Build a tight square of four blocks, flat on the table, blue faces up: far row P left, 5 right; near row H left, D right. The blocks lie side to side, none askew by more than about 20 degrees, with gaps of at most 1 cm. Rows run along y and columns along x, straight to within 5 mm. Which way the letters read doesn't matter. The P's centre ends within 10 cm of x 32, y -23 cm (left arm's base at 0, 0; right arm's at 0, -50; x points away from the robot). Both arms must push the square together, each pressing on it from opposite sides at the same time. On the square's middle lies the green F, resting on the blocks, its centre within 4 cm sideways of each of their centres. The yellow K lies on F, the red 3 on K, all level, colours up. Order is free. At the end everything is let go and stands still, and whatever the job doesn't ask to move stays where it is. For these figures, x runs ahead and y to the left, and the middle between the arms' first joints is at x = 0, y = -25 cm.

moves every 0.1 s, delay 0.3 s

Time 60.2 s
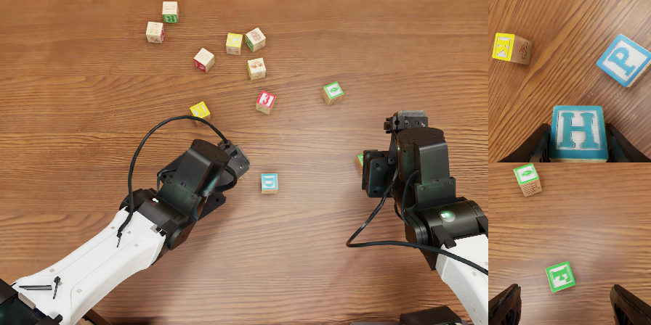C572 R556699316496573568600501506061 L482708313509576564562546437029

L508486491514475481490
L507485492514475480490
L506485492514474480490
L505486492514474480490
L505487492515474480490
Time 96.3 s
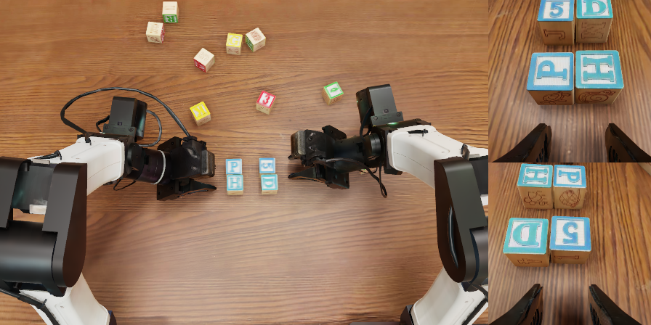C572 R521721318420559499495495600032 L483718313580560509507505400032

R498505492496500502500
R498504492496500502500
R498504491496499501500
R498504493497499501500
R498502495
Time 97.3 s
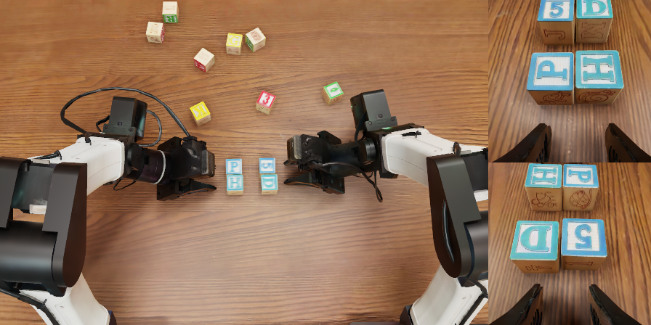C572 R519723315419558496494498600032 L483718313580560509507505400032

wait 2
R498500499 L503500501
R496501497 L506500501
R495501496 L508501501
R496501496 L507501501
R498499499 L504502500
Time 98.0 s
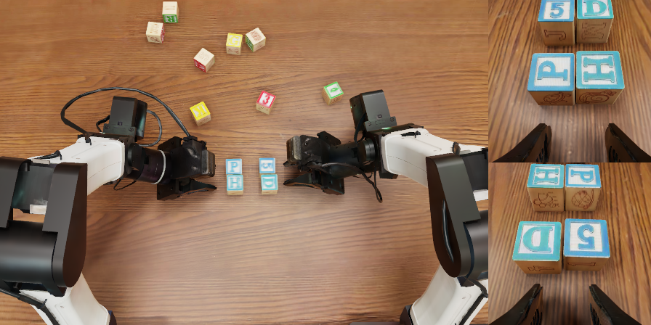C572 R519723315419558495494499600032 L483718313580559509507506400032

R500498501 L502502500
R500497503 L500502500
R500497503 L500502499
R500497503 L500502499
R501497502 L500502500
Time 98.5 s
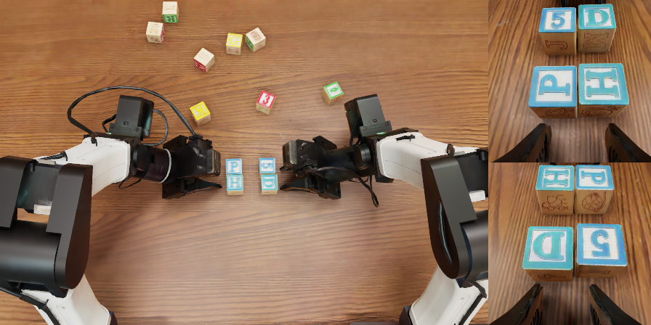C572 R517724313419558494493501600032 L485718313580559509506506400032

R498497502 L503502499
R495497502 L506502499
R492497502 L508502499
R492497501 L508502498
R492497501 L507502498
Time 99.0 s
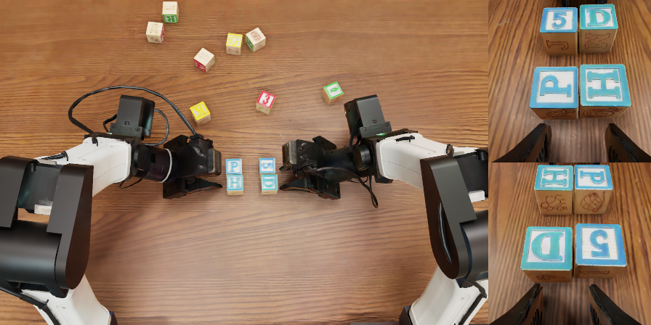C572 R517724313418558495494500600032 L486718314580559509507507400032

R493497501 L507502497
R493497502 L506502497
R494496502 L506502498
R494496500 L506502496498501500500
R494497498500499500500 L507502495
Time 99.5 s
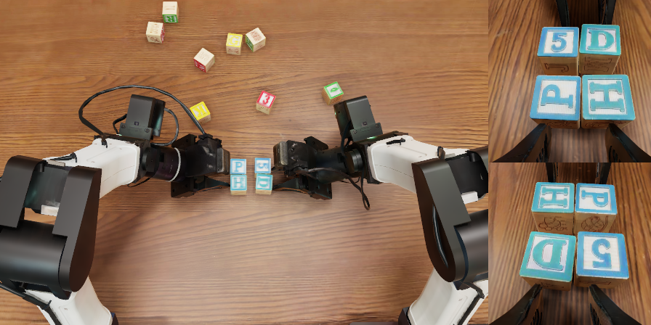C572 R513724313418558494493500600032 L489718314580559509506507400032

R494497497 L507502494499502500500
R495496499 L505502495
R495496499 L505501494
R496496499501498501492 L505500494498502499491
R496495499501498501492 L505500494498502498491
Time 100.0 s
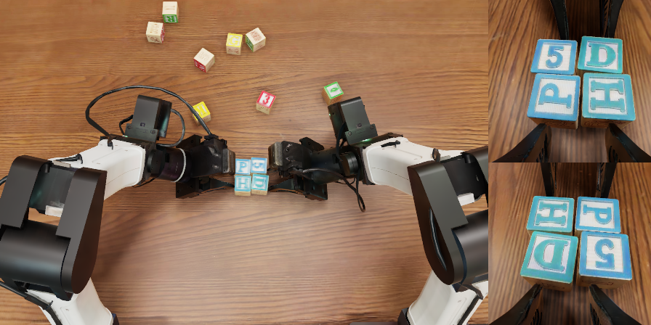C572 R511724312419558495494500600032 L491718314579560509506507400032

R495495499 L505500494499502498500
R495495498 L505500495499502498500
R495495499 L505500495498502498500
R496495499 L504499495499502498500
R496495499 L504499496
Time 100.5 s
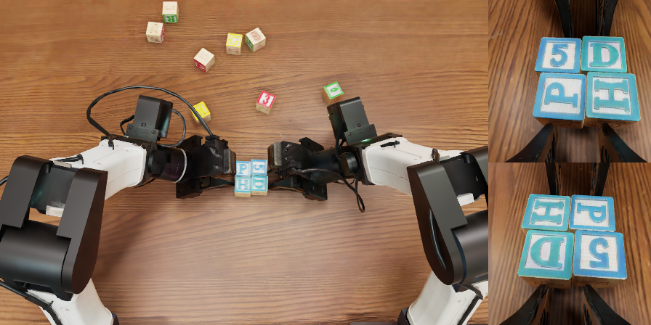C572 R512724312419559495494501600024 L491718313579561509506507400024

R496495500501498502500 L504499496
R496495500502498502500 L504499496
R496495501502498502500 L504499496
R496495501502498502500 L503499497
R496495501501499502500 L503499497
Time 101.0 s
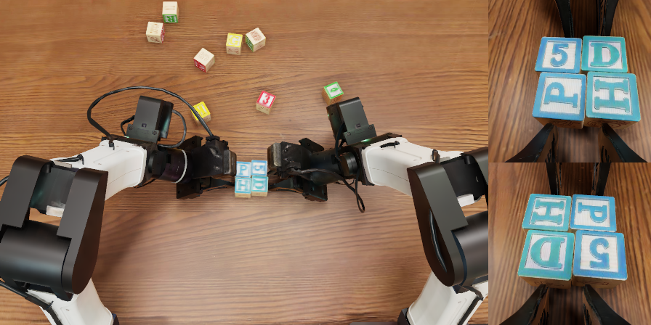C572 R512724312420560494494501600024 L491718313579561509506507400024

R496495501501499502500 L503499497
R496495501501499502500 L503499497
R496495501501499502500 L503499497
R496495501501499503500 L503499497
R496495501501498503500 L503499497
R496495501501498503500 L503499497
R496495501501499503500 L503499497
R504495508501502503500 L494499503499498498500
R513495514501505503500 L485499509499494498500
R517495517501507503500 L481499511499493498500
R521496520501508502500 L477500513499492499500
R524492519502507497500 L475495514500491502500
R526487516503504493500 L474489513500490504500
R537480516505499487500 L469478524501487506500
R550477520508496482500 L463468538502484508500
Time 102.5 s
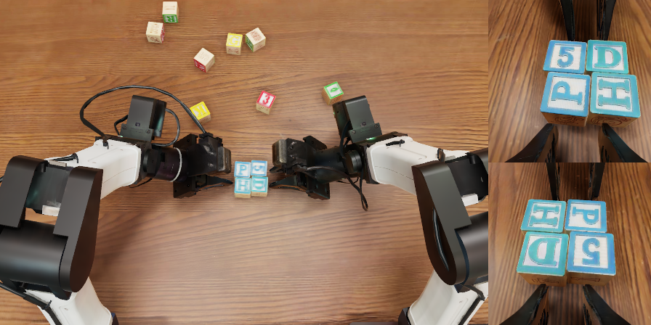C572 R513722313417556495495502600024 L489717314581557510509504400024

R557484524512493479509 L461470551504482509509
R557492524514491479509 L461474558506482510509
R552501519512492480505 L464482550504483510505
R554503516510492479513 L463485549502483510513
R557503513507492478513 L461486549501483510513
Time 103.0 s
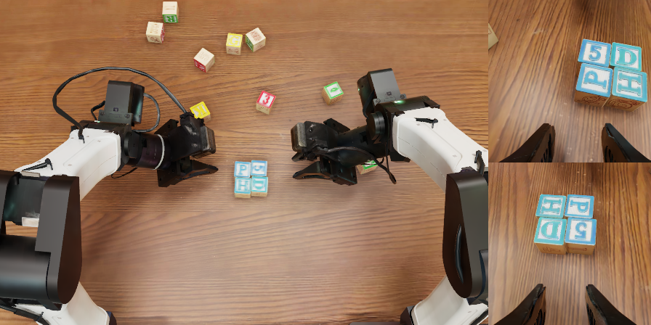C572 R524711315425565490490504599030 L483709320579559516520500402030

R555503513506493480506 L462490547501483510506
R557505513505492479513 L467499540500484510513
R557506510503492479513 L473506532498485509513
R556508510503493479506 L476508529498486509507
R545513507501496483500 L477507525500488508500
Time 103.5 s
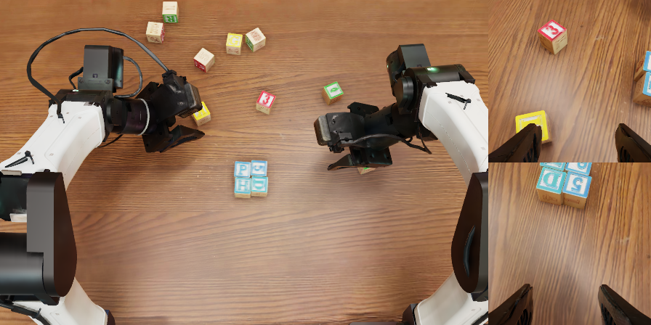C572 R538705319439578489478497598048 L476701334573562528533504406048

R540519504499496483500 L482511523501490507500
R538521502498496483500 L485515520501492507500
R538521502497497483500 L487518518500493507500
R534519501497499486500 L486515515500493507500
R530520501496501489500 L485510514501493506500
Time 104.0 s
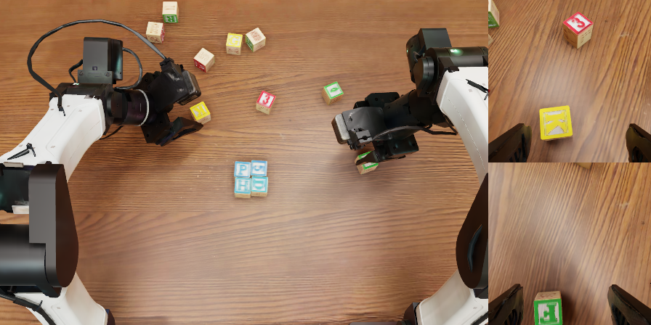C572 R548702322452587489468494595058 L475703339569565532540503408058

R526522500496502491500 L482507513501493506500
R525524500496503492500 L482508510500494506500
R524525499495503492500 L482508510500494506500
R524528497494503492500 L482508510500494506500
R524529495494503492500 L485507509500495505500
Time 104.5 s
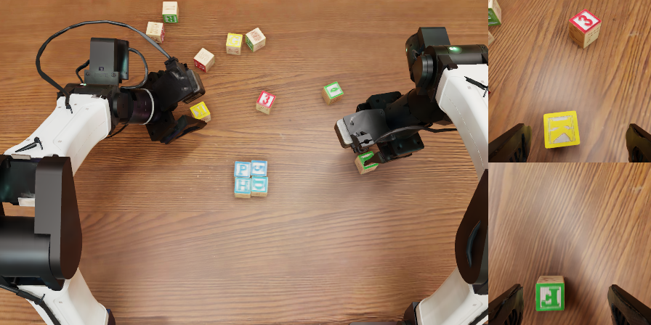C572 R551704323458590489463495593058 L476705341568565533541504409058

R523527494494504493500 L487504508500496504500
R523523493493504493500 L491501507501497503500
R523521493493504493500 L495498506
R523521494493503493500 L498497504
R523520494494503493500 L500497503
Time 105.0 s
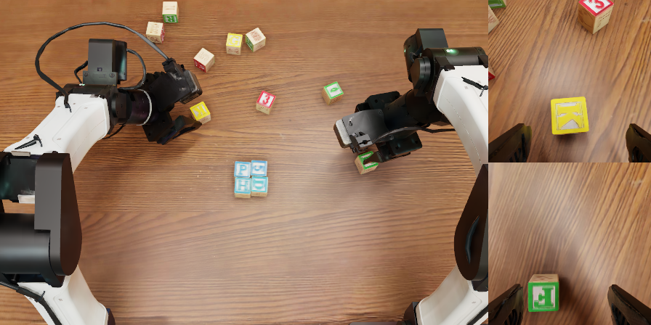C572 R552706324459591490463494593058 L473707342564569535544504410058

R523520494494504493500 L500498501
R519516494495503494500
R512510497497501495500
R506505499499500497500
R503502499
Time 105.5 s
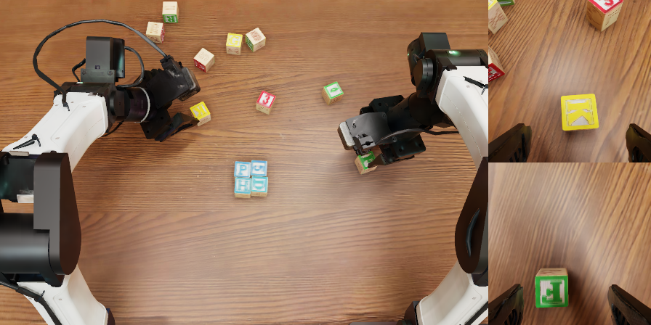C572 R555709323461591487465498594058 L472707343563569536545506411058

hold
hold
hold
hold
R500510499
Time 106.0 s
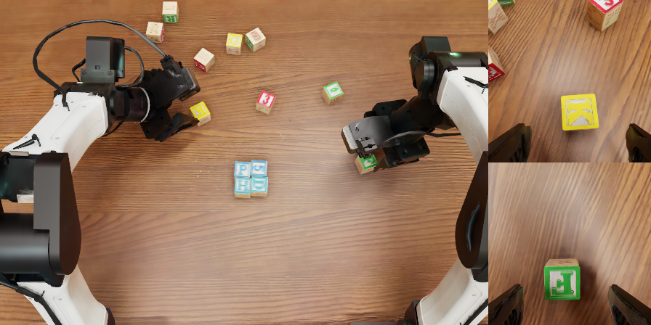C572 R557711322465592485465502594058 L472707343563569536545506411058

R500520498500498501500
R500525495499497501500
R500527494498497500500
R500520495498497500500
R500514496
R500507498
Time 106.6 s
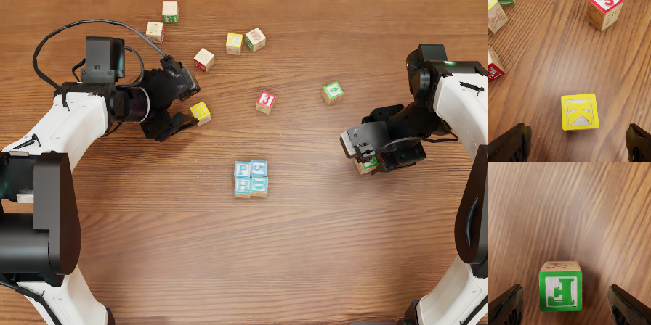C572 R558718322465593486464500593058 L472707343563569536545506411058

R500504498
R500502499
R500502499
hold
hold
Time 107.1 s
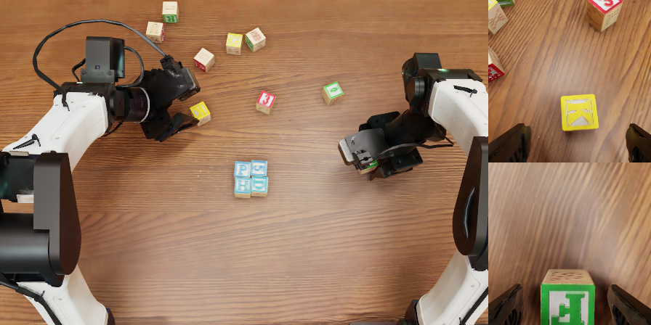C572 R558722321465592484462501593058 L472707343563569536545506411058

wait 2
R500500500500500500460
R500500500500500500460
R500500500500500500480
R500500500500500500489
R500500500500500500489
R500500500500500500489
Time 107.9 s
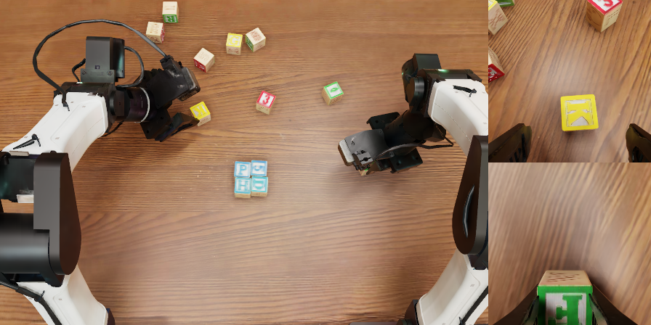C572 R558722321465592484462502592029 L472707343563569536545506411058

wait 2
R493482504503500501490
R487464508506499501490
R475458504506502502490
R466454503507505502490
R463459498504508502490
R459467495502510503490
R456473494502512503490
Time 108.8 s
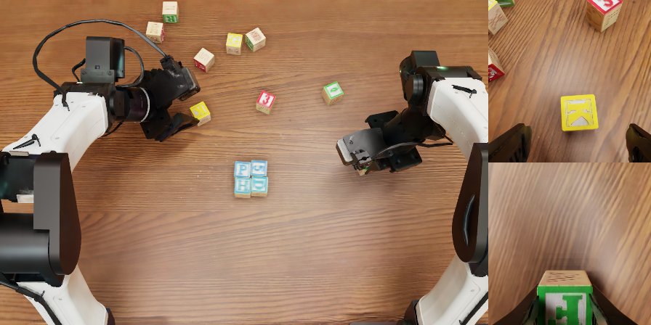C572 R555717320466593484461501592029 L472707343563569536545506411058

R453475493502512504490
R452476494501514504490
R452475495501515503490
R456476496501515503490
R457479495500515503490
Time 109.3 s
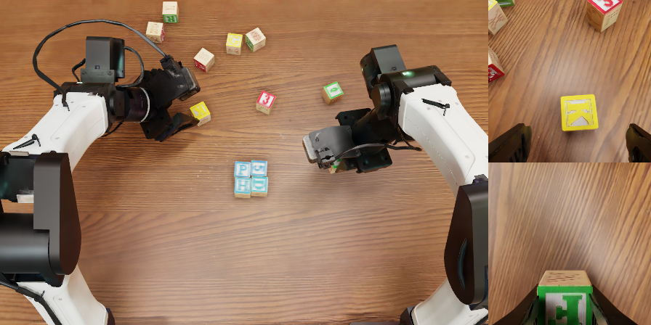C572 R540709318465593489468499595029 L472707343563569536545506411058

R457482494499516502490
R458484493499515501490
R461487496500514501490
R467489501502512502490
R472490503502511502490
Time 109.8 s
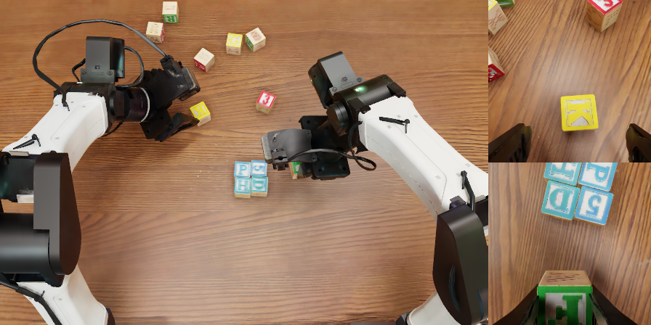C572 R523707313463593491481502598029 L472707343563569536545506411058

R476492503502509502490
R482492503501507501490
R485495503501505501490
R487498504501503501490
R486498504502502502490
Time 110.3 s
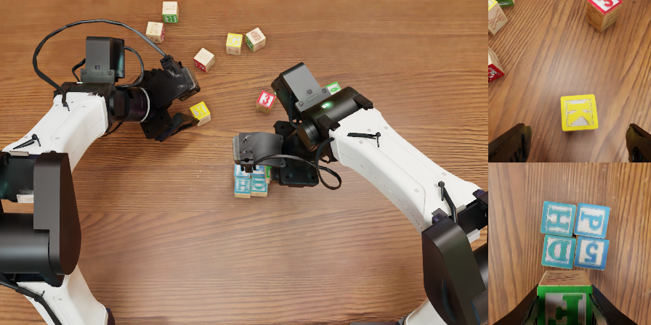C572 R513707311462593495491502600029 L472707343563569536545506411058

R486499503
R487499502
R488501500
R490501500
R492499499
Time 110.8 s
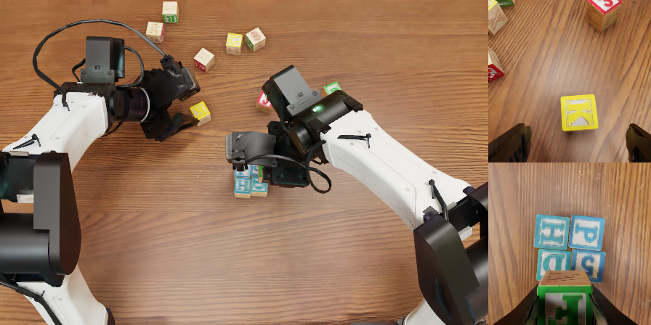C572 R510709312462592496494502600029 L472707343563569536545506411058

R493498499
R494497499
R494497499
R494497499
R495497499
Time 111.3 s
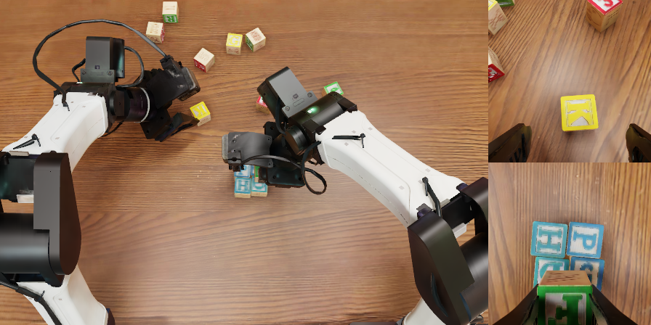C572 R509710312462592497494501600029 L472707343563569536545506411058

R496497500
R497497501
R498497501
R499497502
R499497502
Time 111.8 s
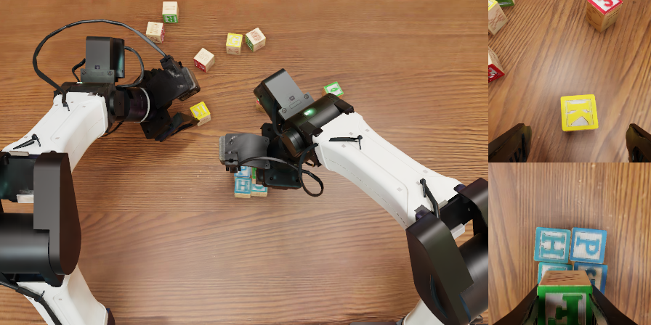C572 R508710312462592496495502600029 L472707343563569536545506411058

R499497502
R499497502
R499497502
R499497502
R499498501
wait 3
R496502501
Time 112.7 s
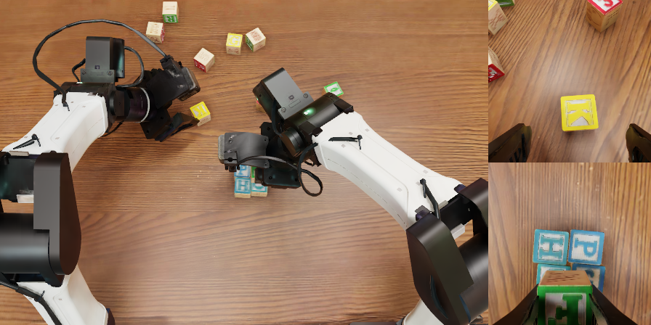C572 R507709312461592497495501600029 L472707343563569536545506411058

R493505501
R491509501
R491514500
R494515499 L505510502500498500500
R496513498 L510519505500495499500
R499509499 L512529501497494499500
R501508499 L514542492491493500500
R501507498 L511542489490494501500
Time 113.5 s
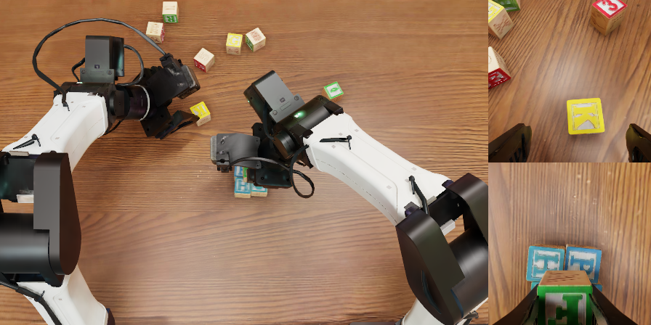C572 R503711313460592498494500600029 L473706346563567540546510412058

R501507498 L508536489491495502500
R501507498 L504527489492496502500
R502507498 L502522489493498502500
R502506498 L502521489493499502500
R501504498 L502520489494499502500
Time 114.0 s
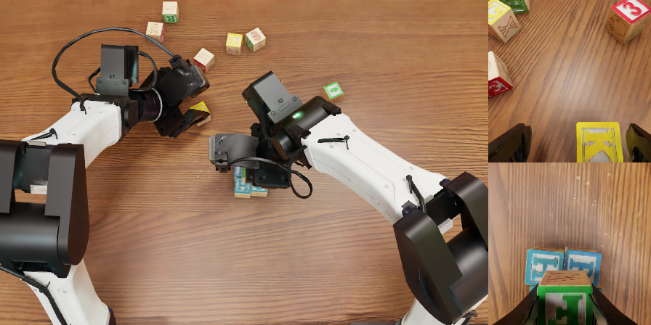C572 R503712313460592498494500600029 L476712348562565545551510415058

R501503498 L502520489494499502500
R501503498 L502520489494500502500
R501502499499500500523 L502517491495500501500
R501502499499500499523 L501510494
R501501499499499500515 L500504497
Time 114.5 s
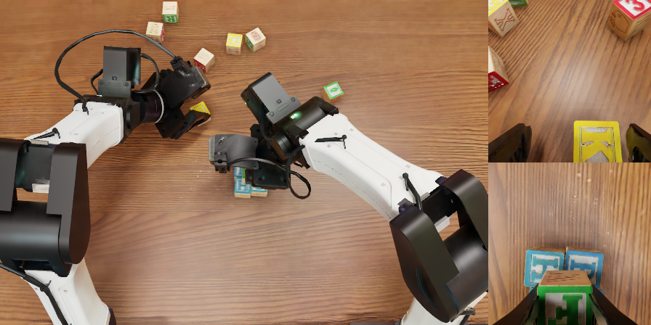C572 R503713313461592498495501600029 L477714348561567544552508415058

R501501499
hold
hold
R504486504501501501500 L500500500500500500460
R507472508503502502500 L500500500500500500460
R505466511504502503500 L500500500500500500480
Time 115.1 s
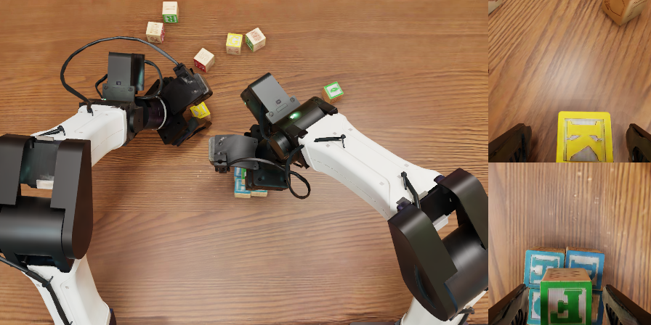C572 R503713313461592497495501600051 L477717346560569541553505415058

R503452514506502505500 L500500500500500500488
R503442511506501505500 L500500500500500500488
R501451509507500505500 L500500500500500500488
R498460511507501506507
R500470509505502506507
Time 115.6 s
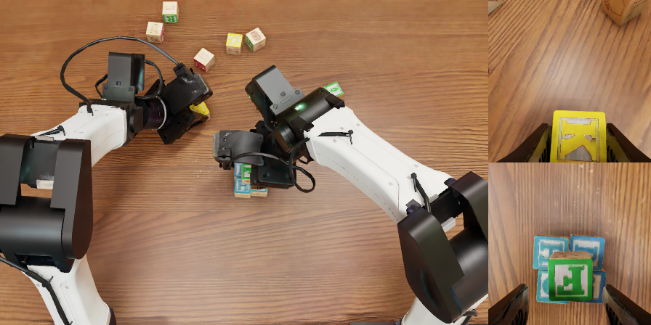C572 R506708312464593494497505600051 L477717346560569541553505415030

R501484521503507506507
R501493533503511507500
R500498536503513507500
R502505539500514506500 L501485503502501500490
R503505541499514506500 L501471505504503499490
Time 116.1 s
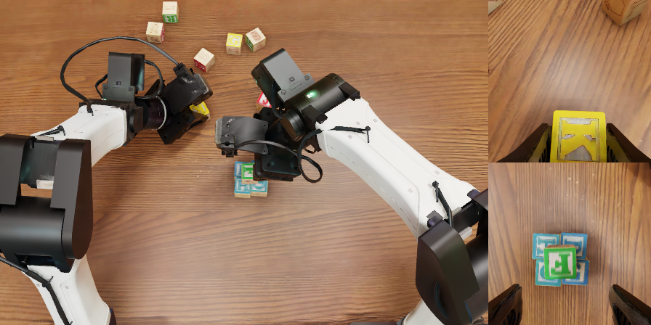C572 R506700316460592499500501600060 L477717346560569541553505415030

R503502547500515507500 L502458509506504499490
R504499548501515507500 L507448503508507499490
R504498548502515507500 L512438499511510498490
R504498549502515507500 L516434492512513497490
R503496537501512506500 L515444496512512497490
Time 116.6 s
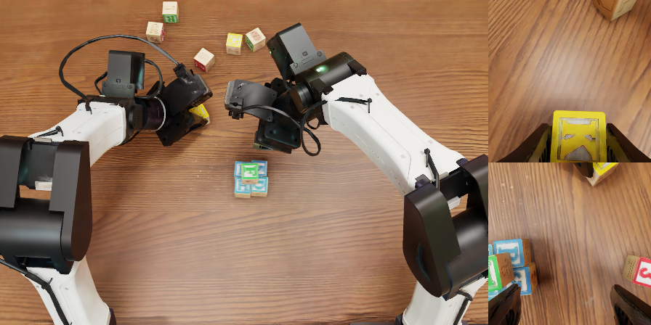C572 R508704331456589507516500599061 L477716344560571537552501414030

R503499529501512506500 L515457489511512497490
R501500525501511507500 L515467479508513498490
R502503525501512507500 L517471467505514498490
R503502518500510505500 L513477473505511498490
R502507512500507503500 L515478473505512498490
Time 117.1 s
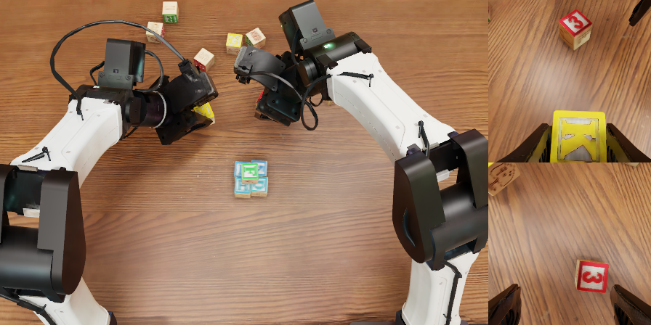C572 R509706345453587516531499595061 L481703338564570532542503409030

R501512507500504503500 L517479469504514498490
R502515504499503502500 L516479471505513498490
R504514498497502501500 L517477472506514497490
R504509498497502501500 L516478471505513498490
R504504500 L517479471505513498490
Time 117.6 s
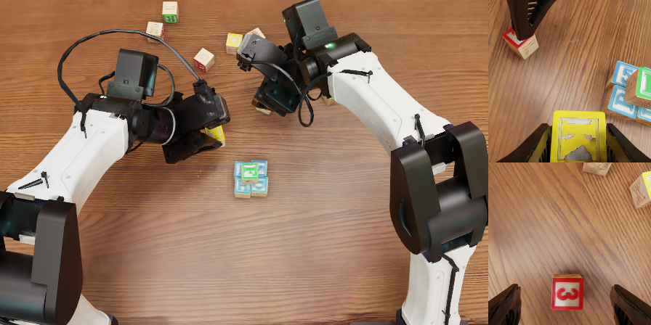C572 R508709351450584522538498592061 L486699325567571521529501404030

R504503501 L516482477505513497490
R504503501 L515485482505512497490
R504503501 L513488485505511497490
R503503500 L510488490505508497490
R502502499 L508491494504505496490
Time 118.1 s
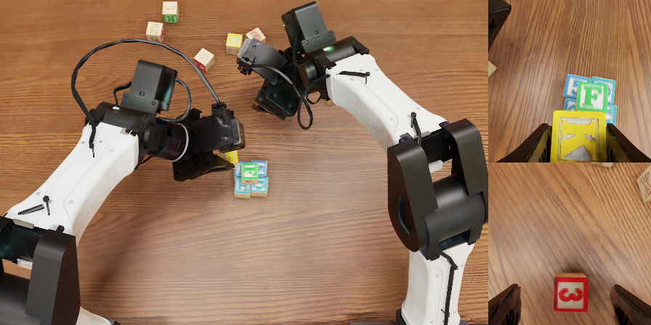C572 R508711350450584521539500592061 L492696315569571511514502401030

R500501500 L507493496503503496490
L508495497503503497490
L509496498503502497490
L509497498502502497490
L507499498
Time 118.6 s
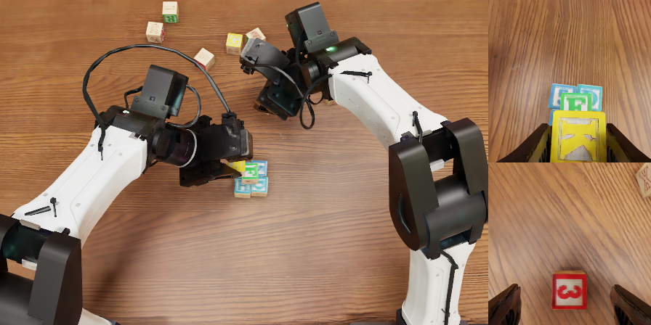C572 R509712350450584521540501592061 L495697312570571508508504400030

L505498499
L503498499
L502498498
L502498498
L502498498
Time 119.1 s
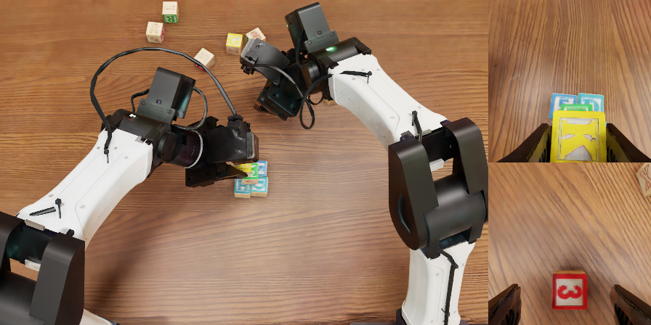C572 R509712350450584521540501592061 L497697312571570509506506400030

L502497499
L502497499
L501498499
L501498500
hold
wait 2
